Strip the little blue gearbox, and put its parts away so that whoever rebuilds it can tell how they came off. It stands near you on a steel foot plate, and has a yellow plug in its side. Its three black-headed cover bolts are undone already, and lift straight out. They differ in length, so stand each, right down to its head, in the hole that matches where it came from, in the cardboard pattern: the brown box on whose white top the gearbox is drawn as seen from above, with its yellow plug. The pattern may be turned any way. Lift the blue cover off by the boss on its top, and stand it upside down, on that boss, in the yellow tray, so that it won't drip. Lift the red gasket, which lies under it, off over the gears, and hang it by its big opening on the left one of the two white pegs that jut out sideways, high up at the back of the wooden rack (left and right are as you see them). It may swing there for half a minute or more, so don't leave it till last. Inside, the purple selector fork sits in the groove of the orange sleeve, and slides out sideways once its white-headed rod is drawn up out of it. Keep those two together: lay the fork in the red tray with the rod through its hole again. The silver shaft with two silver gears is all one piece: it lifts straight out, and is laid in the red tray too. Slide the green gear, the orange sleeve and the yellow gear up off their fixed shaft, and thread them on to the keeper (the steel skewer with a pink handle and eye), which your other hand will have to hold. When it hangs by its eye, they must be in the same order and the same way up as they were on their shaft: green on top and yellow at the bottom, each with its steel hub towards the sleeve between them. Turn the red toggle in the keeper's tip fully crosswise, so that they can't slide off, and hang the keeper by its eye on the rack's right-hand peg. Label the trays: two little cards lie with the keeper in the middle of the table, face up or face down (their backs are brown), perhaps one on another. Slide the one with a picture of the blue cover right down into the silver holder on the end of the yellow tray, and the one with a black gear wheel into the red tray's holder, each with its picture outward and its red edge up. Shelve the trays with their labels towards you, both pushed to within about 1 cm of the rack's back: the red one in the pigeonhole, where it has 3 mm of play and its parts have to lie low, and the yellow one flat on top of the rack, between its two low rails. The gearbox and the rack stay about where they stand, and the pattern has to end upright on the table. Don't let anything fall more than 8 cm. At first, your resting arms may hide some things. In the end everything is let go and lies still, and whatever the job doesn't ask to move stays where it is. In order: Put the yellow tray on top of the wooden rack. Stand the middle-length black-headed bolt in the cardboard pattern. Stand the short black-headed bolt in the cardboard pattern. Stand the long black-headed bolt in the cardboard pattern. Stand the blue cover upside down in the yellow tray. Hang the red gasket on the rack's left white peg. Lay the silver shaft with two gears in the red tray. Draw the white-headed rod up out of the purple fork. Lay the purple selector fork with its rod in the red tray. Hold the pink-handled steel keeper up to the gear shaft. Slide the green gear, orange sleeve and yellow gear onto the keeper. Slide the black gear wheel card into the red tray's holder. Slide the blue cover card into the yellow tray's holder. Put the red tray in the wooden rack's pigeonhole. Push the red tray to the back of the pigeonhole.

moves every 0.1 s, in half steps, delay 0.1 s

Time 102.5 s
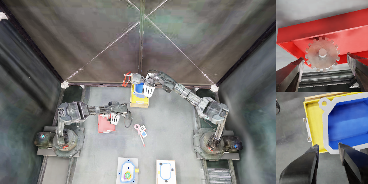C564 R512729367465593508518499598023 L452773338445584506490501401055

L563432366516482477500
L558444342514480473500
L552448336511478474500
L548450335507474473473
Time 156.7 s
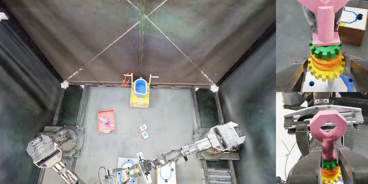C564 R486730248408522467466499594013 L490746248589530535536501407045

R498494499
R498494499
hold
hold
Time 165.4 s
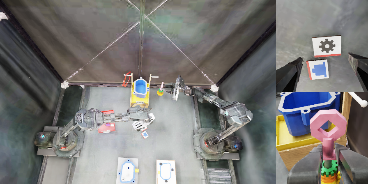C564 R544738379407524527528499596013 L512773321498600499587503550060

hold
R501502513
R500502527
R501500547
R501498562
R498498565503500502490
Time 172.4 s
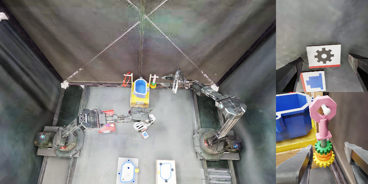C564 R545738392406521528528498596040 L514781321498600499586502551060

R509492491
R502492494 L497504498
R502494497
R502494497
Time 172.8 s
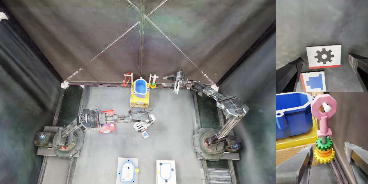C564 R547737391406521528528497596040 L514781321498600499586502551060

R502494497
R503494500
R503496500
hold
hold
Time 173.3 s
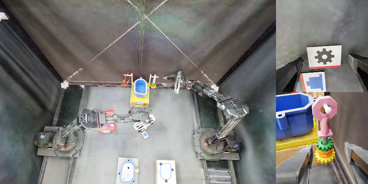C564 R547736391406521527527498596040 L514781321498600499586502552060

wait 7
L497504500
L498504499
hold
L498504499
L500510500
L498512499
L500512500
L498510499
L500510500500500500469
L500508500500500500469
L500508500502500501481
L499508502502500501486
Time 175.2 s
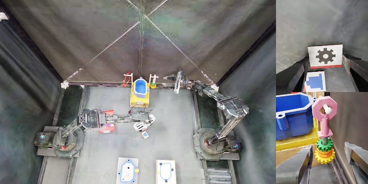C564 R547736391406521527527498596040 L514781321498600499585502552043

L497510500500500503486
L499510502502500501486
L499510502
L499510502
L499508502
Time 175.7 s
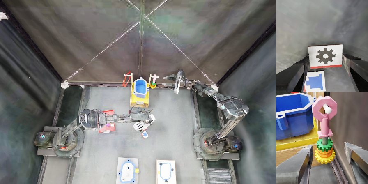C564 R547736391406521527527498596040 L514781321498600499585502552043

L499508502
L500500500
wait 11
L501484498
L501466498
L504454488506534499490
L511440481511566495490
R498504486493498500478 L519440469515590493490
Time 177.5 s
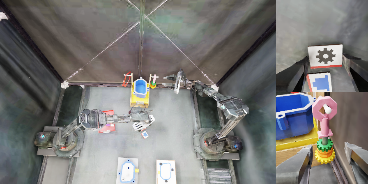C564 R547736391406521527527498596040 L512780320494600500590505542043

R492510470486496500478 L524446463516598494490
R484518430470490501487 L522456462520600497490
R476528395456484503500 L523458465518600498490
R467536364444476500500 L521456466520600499490
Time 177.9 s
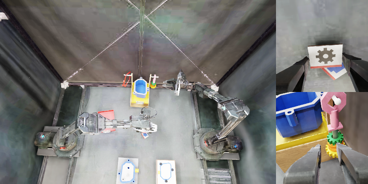C564 R546739384406524523526511596018 L514777314496599510598506483043

R464542347438472498500 L519462467520600502490
R464544340434470493500 L517462466519600504490
R465546338434468490500 L518462464520600507490
R466546336434466485500 L517462466520600509490
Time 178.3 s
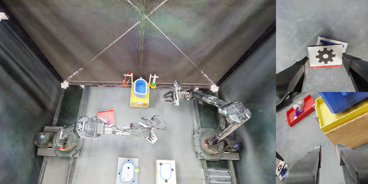C564 R541746359405530498513549586018 L515775308500598520568515428043

R468546338434464483500 L518462464520600509490
R471548337436460477500 L518460464522598511490
R472552336436458472500 L518460464524598512490
R476552343444456468500 L518458464525596513490
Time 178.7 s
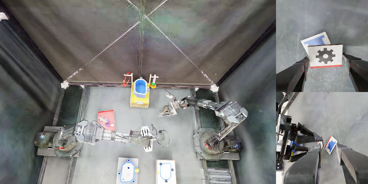C564 R536753331412533466506580560018 L516774302505596529510529405043

R477550352450454467500 L518460461524596515490
R482540377462458471500 L518460461524596517490
R484532401470464476500 L518462461526596518490
R487522435482474485500 L517460463526594518490
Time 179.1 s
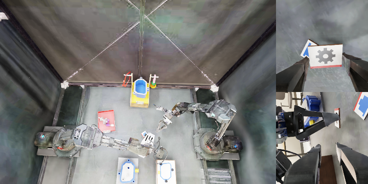C564 R532760307431533436512593535018 L517773295511592537449537423043

R492516455490482490500 L517460463528592520490
R495510479498490496500 L518460464528588520490
R497508490501494498500 L518462464528584520490
R496506495 L516464467523570516490
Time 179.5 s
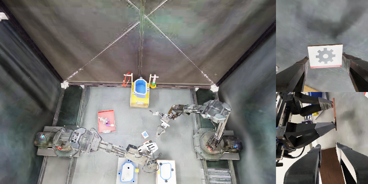C564 R531762300439533428515594530018 L518772290518588543410533471043

R498506496 L514464473521558512490
R498506496 L512464479513538506490
R498506496 L510468485509526501490
R498504496 L510470490504514498490
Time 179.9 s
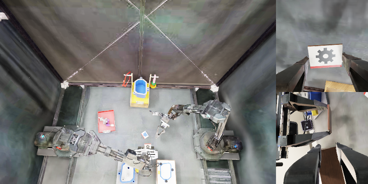C564 R531762300439533428516594530018 L518771287523586546403523505043

L509470494501506496490
L509470494499502494490
L507470493497502493490
L509470491497504493490
L507472493499502494490
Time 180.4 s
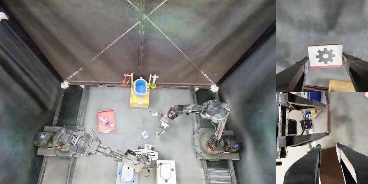C564 R531763300440534428515594531018 L519770286524585546403522509043

L506476495
L503486495
L504488498
L504494501
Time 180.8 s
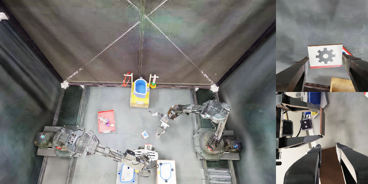C564 R531763300440534428515594531018 L519768286526585546403524510043

L503496500
L503496500
L503496500
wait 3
R491500491504500498500
R482498485511502495500
R465498466521502491500
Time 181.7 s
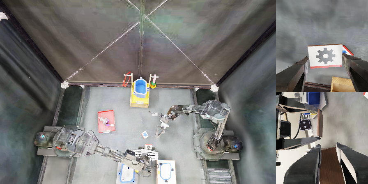C564 R530763299440535428516593532018 L520767286526585546404525510043

R450496453531502488500
R451504451526502491500
R455508456515502496500
R465510473507504497500
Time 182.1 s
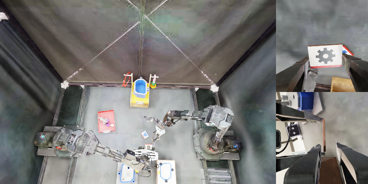C564 R523765291443549434521586546018 L520767285526585546404525510043

R473510483
R486510492
R492504497
R496500502
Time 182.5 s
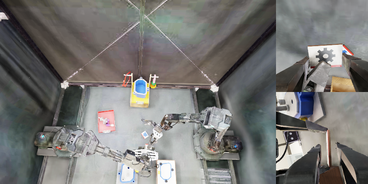C564 R520766288442551436522585547018 L520767286526585546404525510043

R496498502
hold
R499500502500500500483
R499500502500500500483
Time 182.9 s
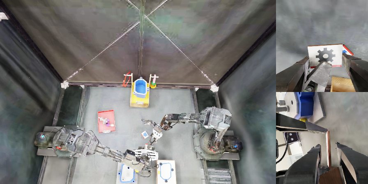C564 R519766288442551436522585547012 L519767286526585546404525510043

R500500500500500500494
hold
hold
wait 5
L502502501500500500518
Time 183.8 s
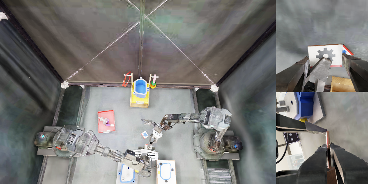C564 R519766288442551436522585548002 L519767285526585546404525510043

L502500501500500500518
L500500500500500500514
hold
hold
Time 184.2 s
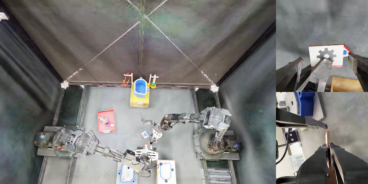C564 R519766288442551436522585547002 L520767285526585545404525510060

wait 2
L495488494
L492474487
L484448471
L477428459
R488498504506494502499 L481434462
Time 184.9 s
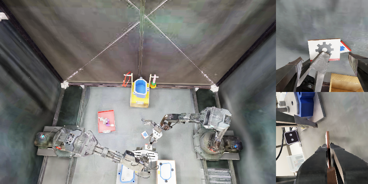C564 R519766288442551436522585547002 L518762283526585546403524510060

R470494508510488503499 L485450470
R431486518527476507499 L493472485
R399482524542466510499 L496488495
R368474534557462513499 L497494498
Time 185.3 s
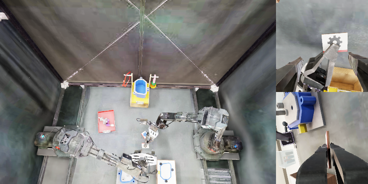C564 R511765290447556436514580558002 L516755279526585546403524510060

R350470539567464516499 L498494496
R340466543572470519499 L499494494
R337464547575476522499 L500494497
R335460550576486524499 L500496497
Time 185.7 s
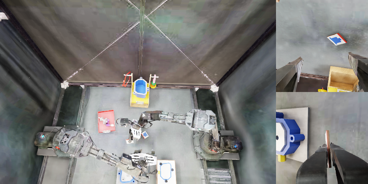C564 R485761297454575452493551586002 L516755279526585546403524510060

R332454550575494529499
R351468551564500528499
R370482552554504528499
R420496544532504520499
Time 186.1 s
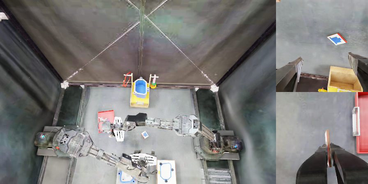C564 R459759305446582482483510598002 L516754279526585546404525510060

R459500534515504513499
R481488521503504510499
R490480515501504508499
R489472512501504508499
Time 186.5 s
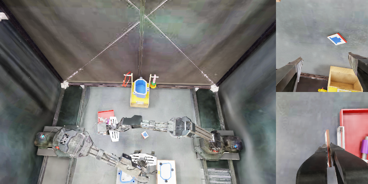C564 R452763308443581490483500599002 L516754279526585546404525510060

R492472511500502507499
R493474510500502507499
R492474511501504506499
R494474513501504506499
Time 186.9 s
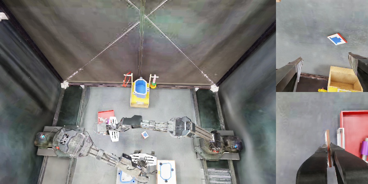C564 R452763308442581490483500599002 L516754279526585546404525510060

R495476511
R497482505
R498482503
R499484502
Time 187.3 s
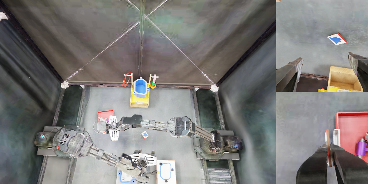C564 R451762310441580491484499599002 L516754279526585546404525510060

R498486499
R500492497
hold
hold
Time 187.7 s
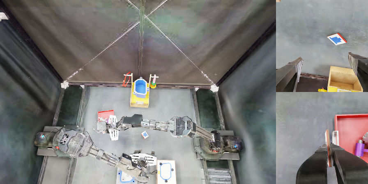C564 R451760310440579491485499599002 L516754279526585546404525510060

hold
R501504498
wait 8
R497512510503502500499
R496520519504506501499
R495526524503506500499
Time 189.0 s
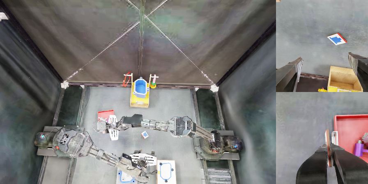C564 R451759310439579492485498599002 L516754279526585546404525510060

R498536523
R502536518
R501532513
R501526508
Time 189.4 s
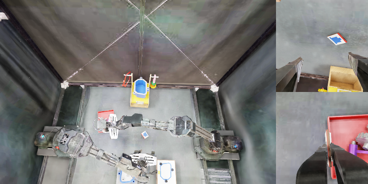C564 R450760313438578494487497599002 L516754279526585546404525510060

R501526506
R501524506
R500526503
R500518503
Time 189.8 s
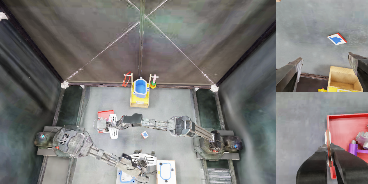C564 R450762313439579494488497599002 L516754279526585546404525510060

R501508506
R499502504
hold
hold
